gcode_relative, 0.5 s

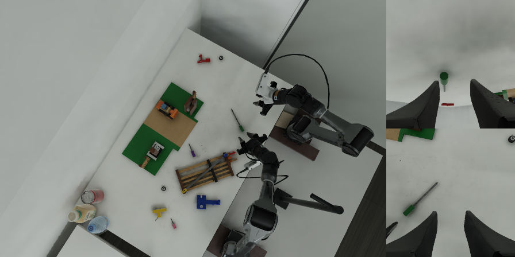R 224 -300 159, 46 7 -88, 14 -99 0, 31. L 188 -156 41, 55 -31 -78, 52 86 3, 36. Camera 291 131 1440, 8 -14 -99, -86 -50 0

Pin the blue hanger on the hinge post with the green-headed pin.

T1 G91 G1 X0.0 Y0.0 Z0.0 A0.0 B0.0 C0.0 S30.6
T2 G91 G1 X1.8 Y-5.8 Z-6.8 A-0.4 B0.3 C-0.2 S36.6
